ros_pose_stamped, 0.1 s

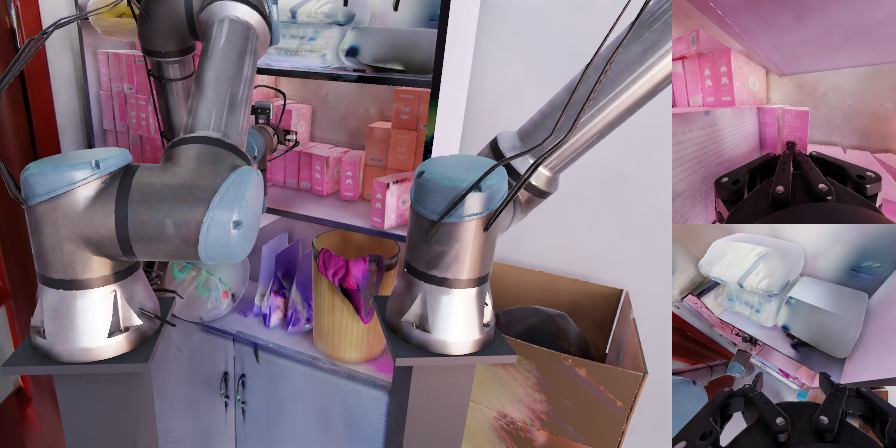R 377 -163 450, 52 1 -85, -2 -100 -3, 88. L 737 -3 154, 97 -25 -5, -25 -97 0, 0. Camera -564 -3 373, 93 -12 -35, -11 -99 5
right_pose: {position: {x: 0.3769, y: -0.1633, z: 0.4496}, orientation: {x: -0.963, y: 0.012, z: -0.270, w: 0.010}}
right_gripper: {position: 0.0876}
left_pose: {position: {x: 0.7367, y: -0.0029, z: 0.1542}, orientation: {x: 0.719, y: -0.091, z: 0.684, w: 0.086}}
left_gripper: {position: 0.0000}

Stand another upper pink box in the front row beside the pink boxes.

left_pose: {position: {x: 0.7327, y: -0.0099, z: 0.1534}, orientation: {x: 0.720, y: -0.091, z: 0.683, w: 0.088}}
left_gripper: {position: 0.0002}
